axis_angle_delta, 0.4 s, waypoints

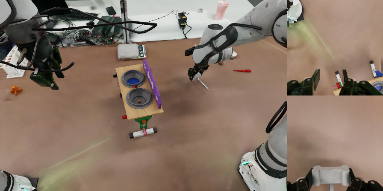R 547 -391 43, 7 3 -100, 42 -91 0, 66. L 233 242 416, 1 -4 -100, 99 -16 2, 48. Camera -202 3 857, 62 -6 -79, -10 -99 0

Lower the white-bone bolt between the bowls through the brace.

right position: -0.4 1.2 10.5; rotation: 0.69 -0.19 0.70 6.2; gripper: 2.6
left position: 6.4 -1.8 0.0; rotation: -0.54 -0.13 -0.83 17.0; gripper: 3.3
